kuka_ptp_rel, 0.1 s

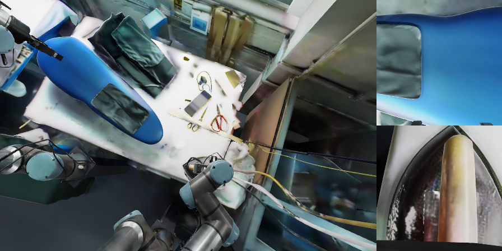R joints 75 -90 125 -125 -90 47, 439 -284 93, -1 0 -100, 88 47 -1, 31. L joints 115 -96 96 -93 -111 21, 401 532 343, 18 -30 -94, -3 95 -31, 50. Camera 385 -192 984, 18 15 -97, 62 -79 0

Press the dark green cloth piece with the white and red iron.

R: PTP_REL {A1 1.10, A2 -1.00, A3 -2.78, A4 4.50, A5 1.62, A6 1.87}
R: GRIP(0.3)
L: GRIP(50.0)
